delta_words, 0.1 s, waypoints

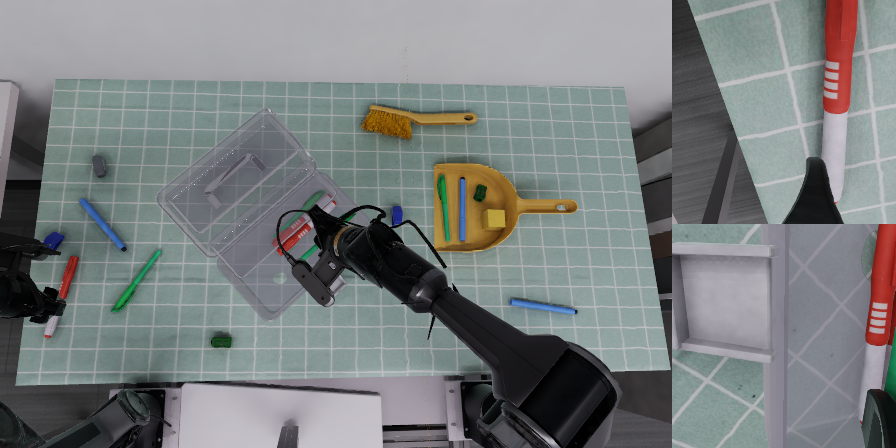R 31 770 139, -24 94 25, -64 -34 69, 10. L -445 794 32, 2 100 -4, 97 -3 -23, 49. Camera 868, 6 98 21, 100 -6 0

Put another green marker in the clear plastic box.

R left 1 away 1 tipaway 0 close 10 L left 5 up 1 away 8 tipaway 2 ccw 1 tipleft 1 open 1
